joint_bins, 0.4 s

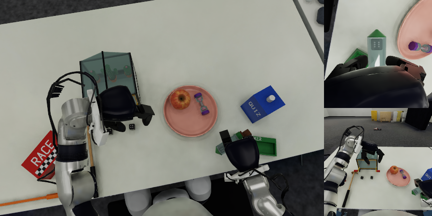R joints 38 -61 8 -44 -62 25 0, 231 -222 87, 35 -9 -93, 85 44 28, 33, tips -20 63 131, -21 102 125, -47 35 52. L joints -66 30 -31 48 -15 -52 -70, 313 59 228, -34 -17 -92, 5 -98 17, 47, tips 22 56 133, 20 108 132, 49 36 55. Camera 181 6 755, 30 -5 -95, -18 -98 0

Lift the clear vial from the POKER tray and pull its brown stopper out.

114 124 147 131 96 104 107 0 128 128 128 128 128 128 128 128 128 128 128 128 128 128 128 128 116 128 128 128 128 128 128 128 128 128
